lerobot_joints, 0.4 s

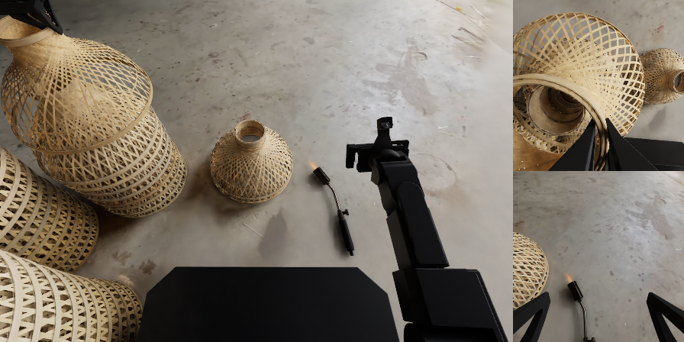R joints -5 9 -1 -86 0 0 34, 600 -287 369, 83 -11 -54, -2 -99 17, 99. L joints 93 -46 -104 49 102 9 -68, 723 456 622, 25 0 -97, 12 -99 3, 10. Torso joints 260. Base. Camera 220 26 888, 50 0 -87, 0 -100 0
{"right_j1.pos": -4.6, "right_j2.pos": 9.4, "right_j3.pos": -1.0, "right_j4.pos": -85.9, "right_j5.pos": 0.3, "right_j6.pos": 0.5, "right_j7.pos": 33.9, "right_grip.pos": 99, "left_j1.pos": 93.2, "left_j2.pos": -45.5, "left_j3.pos": -104.1, "left_j4.pos": 48.6, "left_j5.pos": 102.5, "left_j6.pos": 9.0, "left_j7.pos": -67.7, "left_grip.pos": 10, "t1.pos": 260.0, "forward.pos": 0.0, "left.pos": 0.0, "turn_left.pos": 0.0}

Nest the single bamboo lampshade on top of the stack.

{"right_j1.pos": -4.6, "right_j2.pos": 9.4, "right_j3.pos": -1.0, "right_j4.pos": -85.9, "right_j5.pos": 0.3, "right_j6.pos": 0.5, "right_j7.pos": 33.9, "right_grip.pos": 99, "left_j1.pos": 91.8, "left_j2.pos": -46.6, "left_j3.pos": -104.1, "left_j4.pos": 49.5, "left_j5.pos": 102.5, "left_j6.pos": 8.8, "left_j7.pos": -66.3, "left_grip.pos": 3, "t1.pos": 260.0, "forward.pos": 0.0, "left.pos": 0.0, "turn_left.pos": 0.0}
